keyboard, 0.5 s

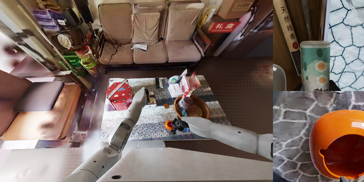R 354 898 139, 1 100 1, -71 0 71, 36. L 99 890 382, 20 98 -10, 18 -13 -97, 23. Base. Camera 997, -2 86 52, 100 2 0

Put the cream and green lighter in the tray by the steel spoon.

R> z2 L> d12 f10 w16 k1 e2 j1 x7
